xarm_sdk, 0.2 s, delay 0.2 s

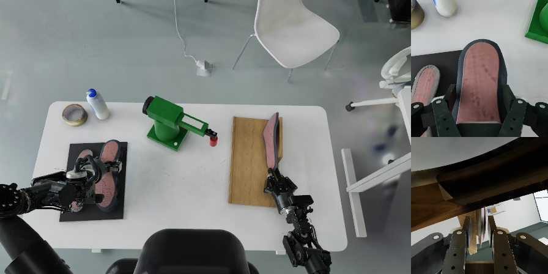R 425 -309 38, 94 20 -28, -12 95 30, 25. L 431 319 96, 56 -2 -83, -6 -100 -2, 68. Camera 67 -31 1179, 40 -1 -92, 2 -100 2
right.set_servo_cartesian([425.3, -308.7, 38.2, 133.2, 65.8, 142.8])
right.set_gripper_position(241)
left.set_servo_cartesian([430.6, 318.8, 95.6, -178.8, -33.9, -4.1])
left.set_gripper_position(664)

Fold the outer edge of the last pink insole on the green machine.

right.set_servo_cartesian([434.9, -305.8, 36.7, 133.1, 65.8, 142.7])
right.set_gripper_position(0)
left.set_servo_cartesian([429.1, 322.2, 91.8, -178.4, -33.7, -4.0])
left.set_gripper_position(848)
